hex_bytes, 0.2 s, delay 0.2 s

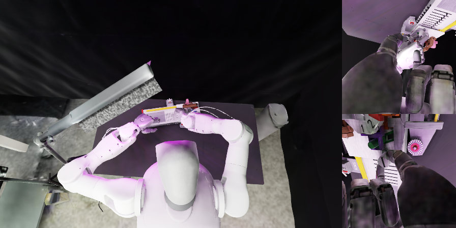R 61 1225 525, 21 85 48, 83 10 -54, 18, tips -42 -82 196, -42 -109 197, -26 -79 97, -5 -80 91, 14 -85 82. L -98 1108 408, 45 88 11, 31 -27 91, 36, tips -45 79 194, -44 126 194, -22 83 95, -3 85 90, 15 90 78. Camera 1301, -1 91 40, 100 1 0

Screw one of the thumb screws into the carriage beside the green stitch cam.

7FB8007FF7DE802801A9F7DD8448187EF7C78128008008008008008008008008008008008008008008009AD800800800800800800800800800800800800800800800
